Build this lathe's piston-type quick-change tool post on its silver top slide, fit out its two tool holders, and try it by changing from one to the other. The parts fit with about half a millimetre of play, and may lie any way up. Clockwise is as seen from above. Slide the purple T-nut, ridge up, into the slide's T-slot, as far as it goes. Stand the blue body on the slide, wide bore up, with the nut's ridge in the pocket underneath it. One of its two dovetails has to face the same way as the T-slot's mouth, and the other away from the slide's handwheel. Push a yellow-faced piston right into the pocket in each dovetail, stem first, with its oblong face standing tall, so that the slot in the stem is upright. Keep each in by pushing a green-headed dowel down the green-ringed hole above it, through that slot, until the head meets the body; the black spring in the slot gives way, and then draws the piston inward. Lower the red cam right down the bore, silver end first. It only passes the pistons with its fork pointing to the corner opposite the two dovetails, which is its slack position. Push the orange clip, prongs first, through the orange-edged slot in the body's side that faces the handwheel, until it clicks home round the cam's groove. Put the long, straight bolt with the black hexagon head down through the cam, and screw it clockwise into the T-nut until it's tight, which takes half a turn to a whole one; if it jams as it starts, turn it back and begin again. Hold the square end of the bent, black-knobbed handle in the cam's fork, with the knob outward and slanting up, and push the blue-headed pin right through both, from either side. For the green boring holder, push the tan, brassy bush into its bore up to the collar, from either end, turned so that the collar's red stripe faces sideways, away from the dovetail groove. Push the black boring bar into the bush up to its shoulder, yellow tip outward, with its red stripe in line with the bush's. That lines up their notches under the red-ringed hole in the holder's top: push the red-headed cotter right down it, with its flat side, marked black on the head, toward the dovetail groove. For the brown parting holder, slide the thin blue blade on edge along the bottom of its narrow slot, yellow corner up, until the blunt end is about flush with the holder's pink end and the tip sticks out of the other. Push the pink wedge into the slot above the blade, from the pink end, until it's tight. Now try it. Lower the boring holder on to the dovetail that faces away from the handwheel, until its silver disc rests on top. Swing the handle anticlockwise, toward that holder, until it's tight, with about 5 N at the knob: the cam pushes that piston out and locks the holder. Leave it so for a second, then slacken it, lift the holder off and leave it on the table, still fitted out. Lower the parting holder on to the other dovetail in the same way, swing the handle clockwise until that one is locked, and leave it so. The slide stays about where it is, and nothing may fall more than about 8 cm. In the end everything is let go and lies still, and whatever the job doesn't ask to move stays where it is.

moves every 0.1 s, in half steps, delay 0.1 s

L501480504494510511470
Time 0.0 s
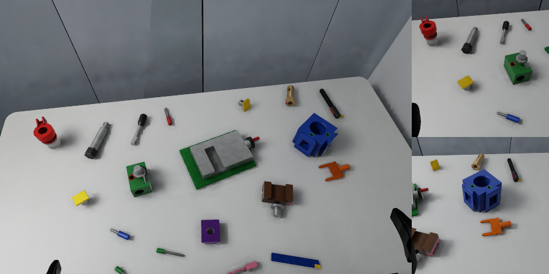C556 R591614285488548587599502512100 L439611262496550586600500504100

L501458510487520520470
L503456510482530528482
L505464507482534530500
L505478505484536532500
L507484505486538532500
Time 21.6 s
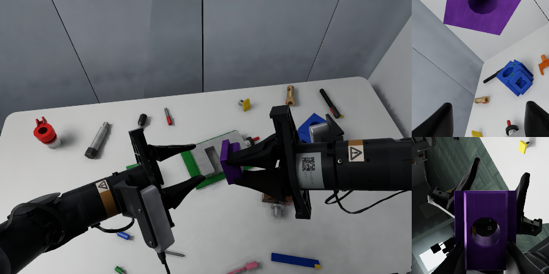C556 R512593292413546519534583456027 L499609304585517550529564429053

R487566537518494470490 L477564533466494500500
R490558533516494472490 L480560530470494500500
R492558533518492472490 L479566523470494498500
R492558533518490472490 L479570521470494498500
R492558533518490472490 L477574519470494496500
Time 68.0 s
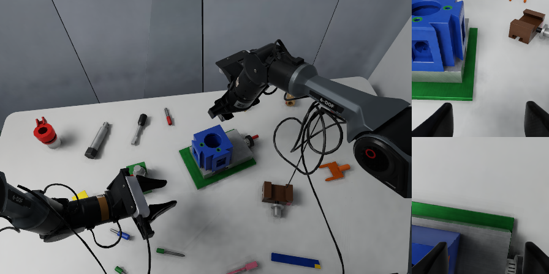C556 R519650363479595524582504557053 L482656308581541541546498411052

R541544570509490505500
R538546566509492505500
R542552562509494505500
R542552560510494503500
R543550556510496503500
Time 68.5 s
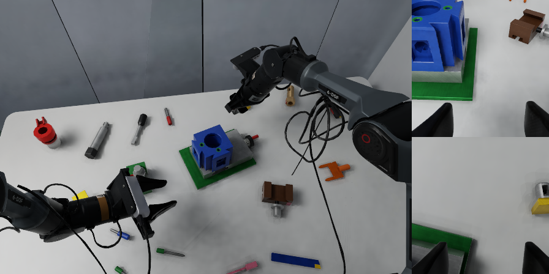C556 R528657374474593526577503563053 L482656308581541541546498411052

R531540540506498503500
R528530534508498503500
R526524532508498503500
R526524532508498501500
R525526525
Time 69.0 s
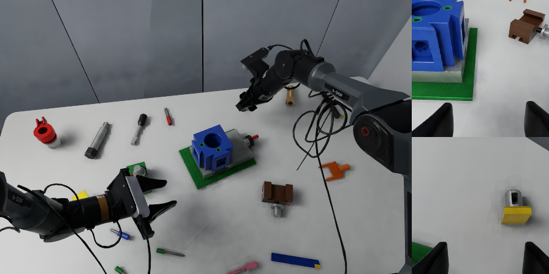C556 R534663381472591529575502566053 L482656308581541541546498411052

R523526523
R519520521504502501500
R515516522506502503500
R515516520506502503500
R518520518
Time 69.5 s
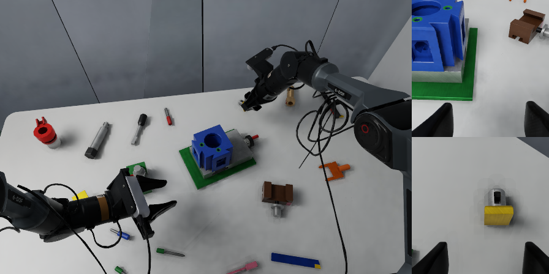C556 R537665384471591531574501567053 L482656308581541541546498411052

R516522514
R513520512
R507516509
R505512509
R505510509
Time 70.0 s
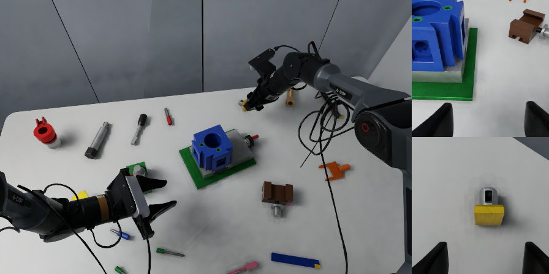C556 R539666385471591531574501567053 L482656308581541541546498411052

R505510509
R505508509
R503504504
hold
hold
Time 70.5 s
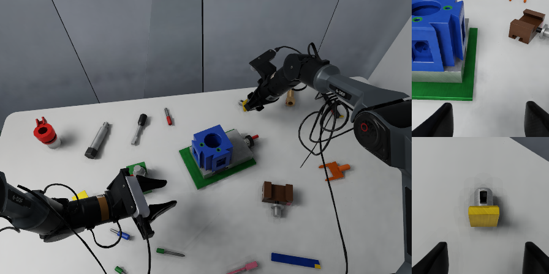C556 R539668386471590532575501566053 L482656308581541541546498411052

hold
hold
R491520505500498500493
R487534510500496500493
R482542512
R485540510
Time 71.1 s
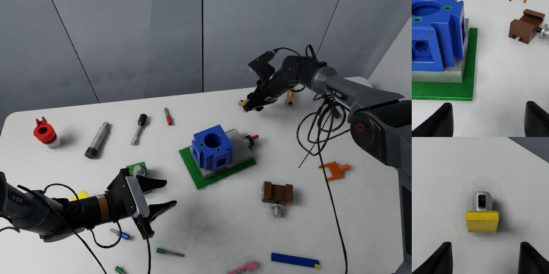C556 R539671387471590532575501567047 L482656308581541541546498411052

R489522507
R489516507502498500493
R487512508502498500493
R487514508
R487514504
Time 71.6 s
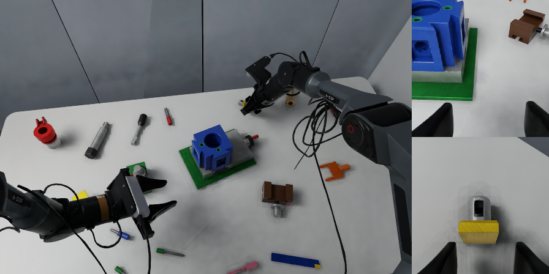C556 R538676389471590532574501567040 L482656308581541541546498411052

R488514502
R485514504
R486510502
R488506502
R488504500
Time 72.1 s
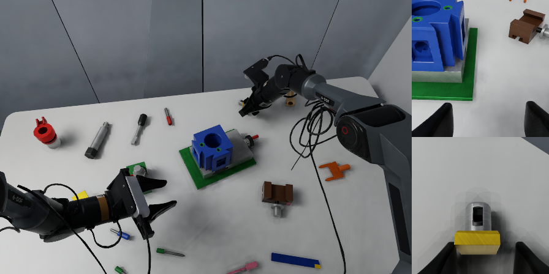C556 R537679390471590532574500567040 L482656308581541541546498411052

R490502501
R490502499
R492500497500500500460
R492500497500500500460
R492498497500500500475
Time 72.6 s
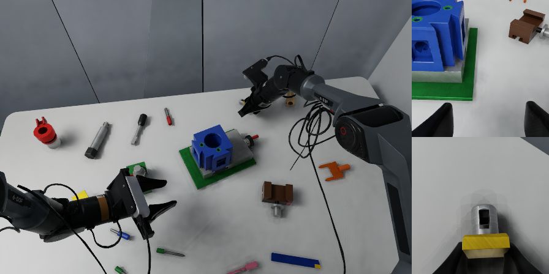C556 R537680390471590532574500567026 L482656308581541541546498411052

R492498497500500500475
R494500497500500500475
hold
hold
hold
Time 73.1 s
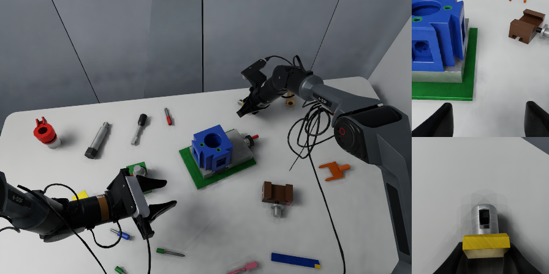C556 R535680390470590532574501567026 L482656308581541541546498411052

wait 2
R500490500
R500480500
R500460498
R500438498
R500444498
R500460500
R500478500
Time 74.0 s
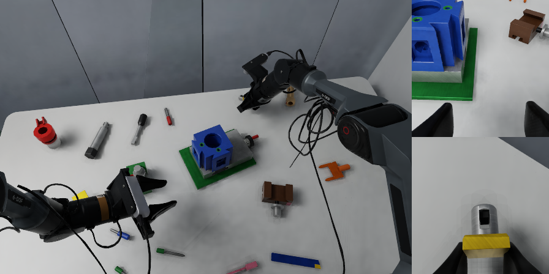C556 R535674390470590532575501566026 L482656308581541541546498411052

R502488498
R500488498
R500490500
R500490502
R500494502
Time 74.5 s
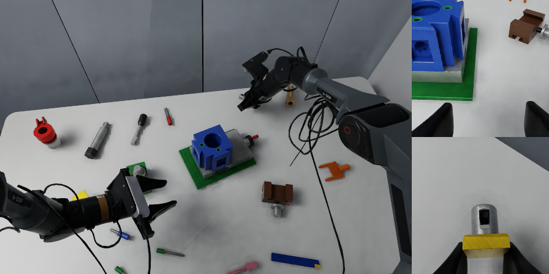C556 R536673390471590532574501567026 L482656308581541541546498411052

hold
hold
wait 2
R479468477501498504490
R455434456505498511490
R444410432506498515490
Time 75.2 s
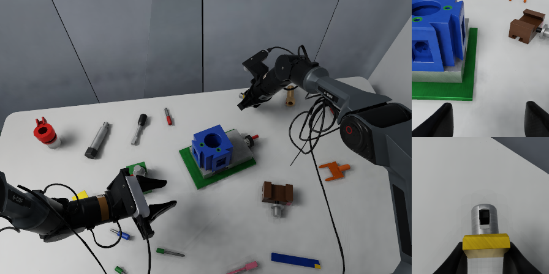C556 R535670388470590532574501568026 L482656308581541541546498411052

R442402422508500519490
R451408413505502521490
R460416406503504521490
R469434411504504519490
R474450420502504516490
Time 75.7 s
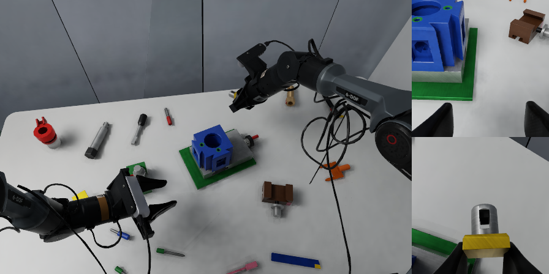C556 R525650371461585534572505569026 L482656308581541541546498411052

R478460424502504516490
R486478452500506512490
R486482450502506512490
R488484442502506514490
R486480425500506516490
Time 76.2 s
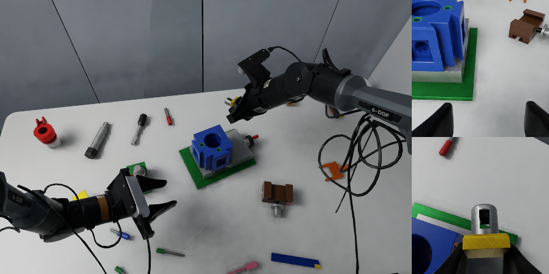C556 R521642357454581536572510569026 L482656308581541541546498411052

R489484448500504512490
R491492446500506512490
R492496438502508512490
R490500422500508514490
R491500444500506512490
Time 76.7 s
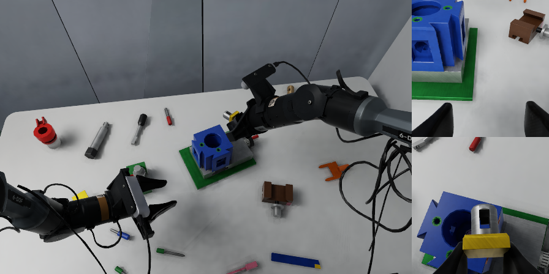C556 R519638342449578537572515568026 L482656308581541541546498411052

R493510447500510512490
R496520441500514514490
R496528427500516514490
R497522449501512510490
R497538465503516506490
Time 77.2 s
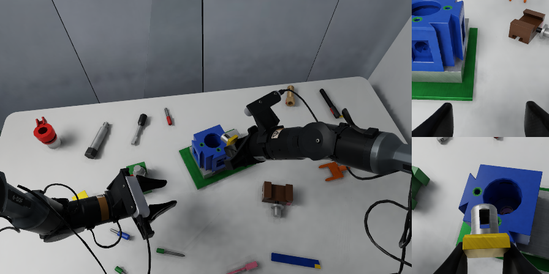C556 R517641328444573539574522564026 L482656308581541541546498411052

R496556471504522503490
R499574466504528501490
R503560478502522498490
R505568495505524493490
R503576508510524487490
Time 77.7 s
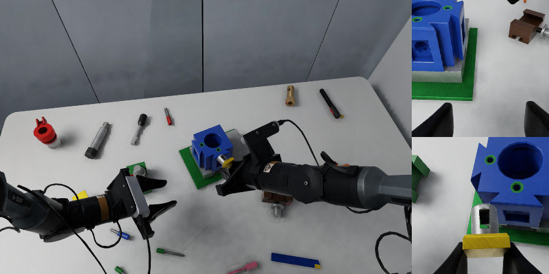C556 R515649320448571547580522556026 L482656308581541541546498411052

R506586513510526483490
R511566510508520485490
R516554514510518483490
R520548519513518481490
R519546521513516481490
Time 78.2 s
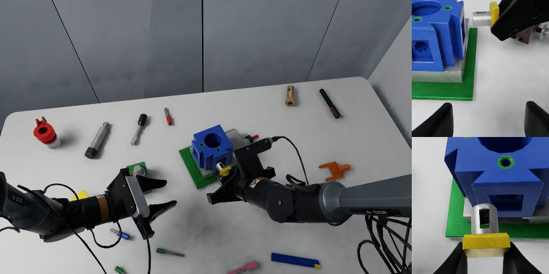C556 R514661321460572557588513546026 L482656308581541541546498411052

R518540518512514483490
R516532516512512487490
R512524514510510489490
R510516515505508493490
R508510519503506494490
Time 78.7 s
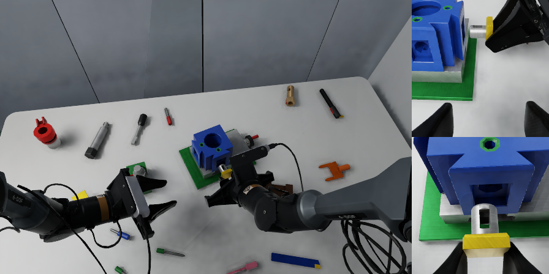C556 R516666323469571563592504540026 L482656308581541541546498411052

R508510517503504494490
R506512517503502494490
R507514521501504494490
R510512519501504494490
R510512513501502494490
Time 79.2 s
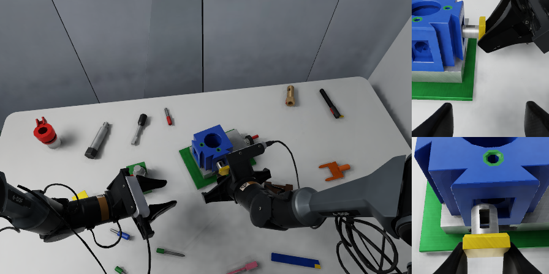C556 R514666325469570564592504540026 L482656308581541541546498411052

R511512511
R511512511
R511510511
R511510511
R509508509
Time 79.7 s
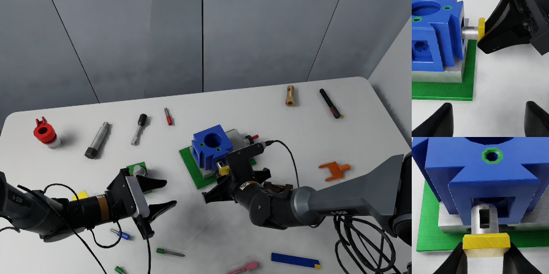C556 R515667326470571564592503540026 L482656308581541541546498411052

R508506503
R504502501
hold
hold
hold
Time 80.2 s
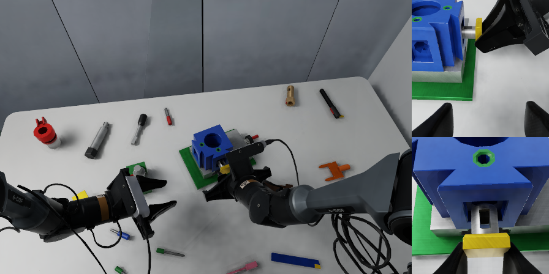C556 R515668327471571565592502539026 L482656308581541541546498411052

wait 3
R502500500
R500500502
R500498502
R499498504
R499498504
R497498504
R497498504
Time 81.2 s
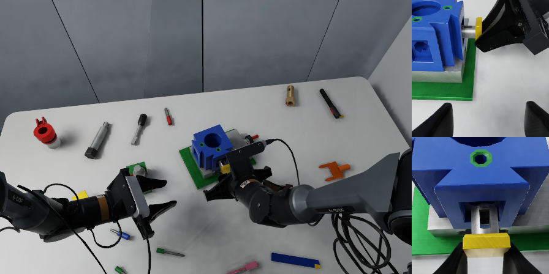C556 R516668327472571565592501539026 L482656308581541541546498411052

R496496501
R496498501
R496498501
hold
hold
hold
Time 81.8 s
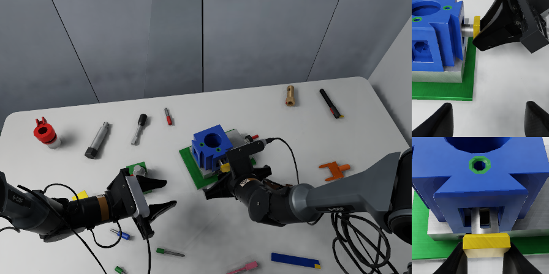C556 R515667328472570565592501539026 L482656308581541541546498411052

hold
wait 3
R500498498
R498498498
R498500500
R498500502
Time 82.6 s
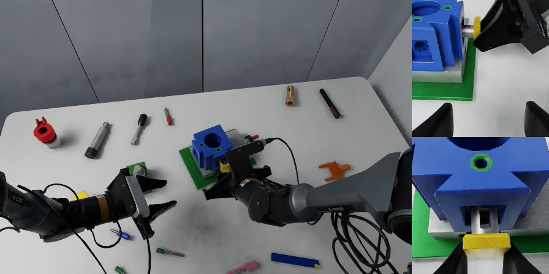C556 R515667328472571565592501539026 L482656308581541541546498411052

R497500504
R497500506
R497502508
R497502508
R497502508
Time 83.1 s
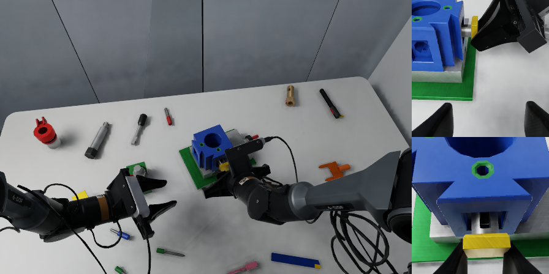C556 R515667329471571565592502539026 L482656308581541541546498411052

R497502508
R497502506
hold
hold
hold
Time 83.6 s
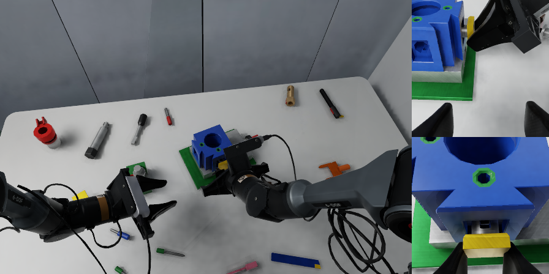C556 R514667330471571565592502539026 L482656308581541541546498411052

hold
R499502504
R497500508
R497500510
R497500510
R497500506
R499500504
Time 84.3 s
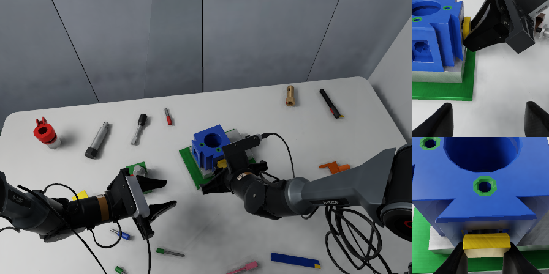C556 R514667331471571565592501539026 L482656308581541541546498411052

R499500504
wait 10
R499500504500500500514
R500500502500500500512
R503500492500500500510
R506496483
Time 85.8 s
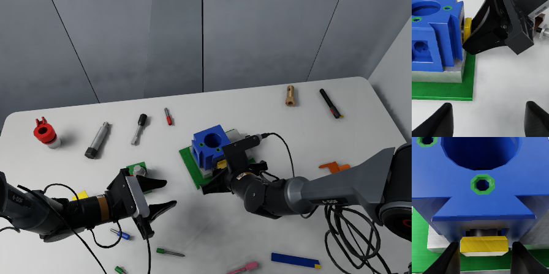C556 R514668331472571564592501539036 L482656308581541541546498411052

R509496475
R514496474
R514496472
R514494474
R513494476
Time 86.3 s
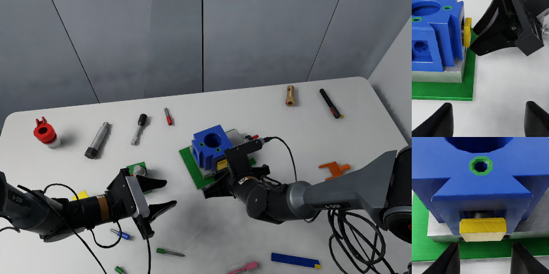C556 R515668328472572564592502538036 L482656308581541541546498411052

R513494476
R511494475
R509494481
R506494487
R505492491
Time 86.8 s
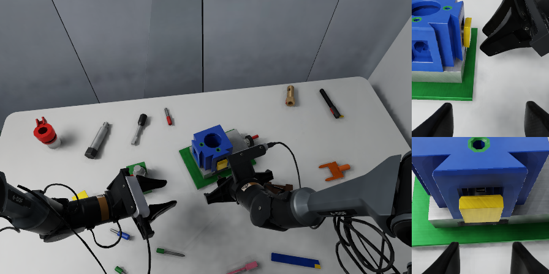C556 R516668325472572564593502538036 L482656308581541541546498411052

R505492491
R505494491
R505496495
R503498496
hold
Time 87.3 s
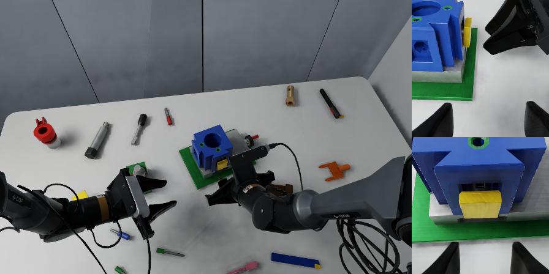C556 R517667324472571565592501539036 L482656308581541541546498411052

hold
hold
hold
R495492509500498498464
R489484521500494498464
R489486519500494498478
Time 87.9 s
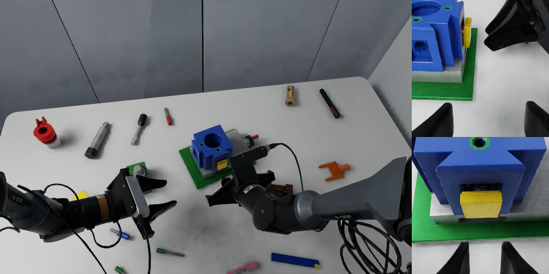C556 R517667325472571565592500540012 L482656308581541541546498411052

R490492511
R496500503
R496502501
R496502501
R496502501
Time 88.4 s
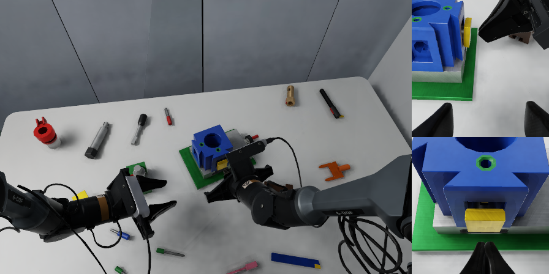C556 R516665326471570565591499542000 L482656308581541541546498411052

hold
hold
hold
hold
hold
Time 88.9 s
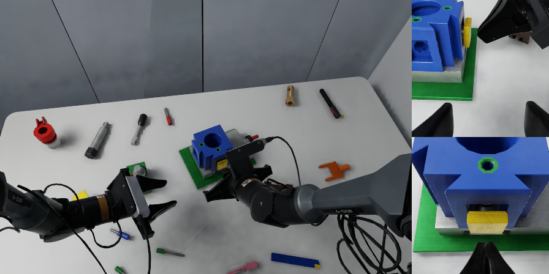C556 R515665326470571564591500542000 L482656308581541541546498411052

R499504506
R499506510
R496506512
R494506511
R492506511
R492506511
R494508513
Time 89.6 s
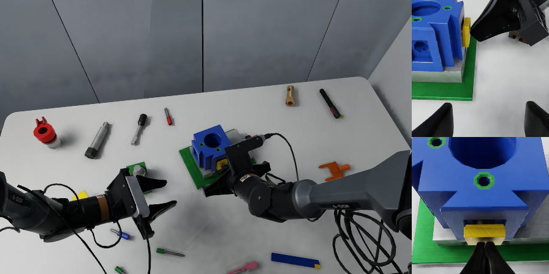C556 R514665329470571564591501541000 L482656308581541541546498411052

R494506513
R494506511
R495506509
R497506506
R499502508502502498500
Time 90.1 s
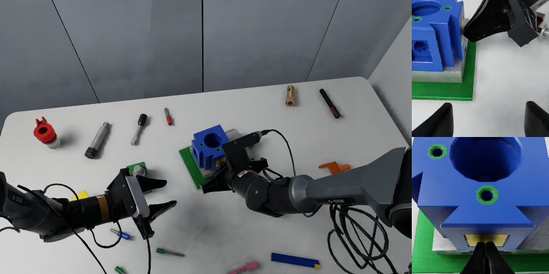C556 R513665331470571564591501542000 L482656308581541541546498411052

R499500508
R499500508
R499500508
R499500508
R499500508
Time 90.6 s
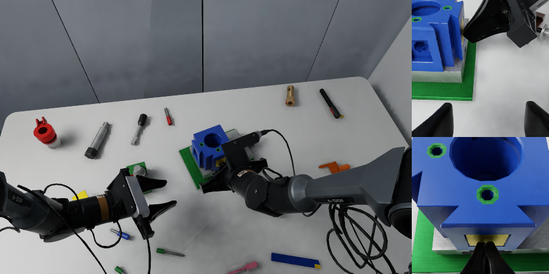C556 R513666331470571563591501541000 L482656308581541541546498411052

R499498508
R499496508
R499494508
R499494508
R499494506
